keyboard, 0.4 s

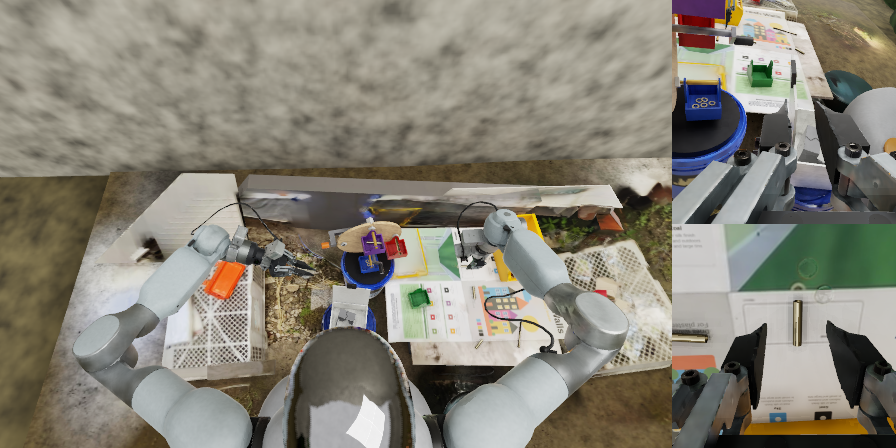R 446 1219 443, -2 100 1, -1 -1 100, 37. L -88 1019 346, 92 33 -19, -12 -22 -97, 16. Camera 1267, -1 90 44, 100 2 0

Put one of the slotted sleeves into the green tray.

R> d8 f2 w4 l1
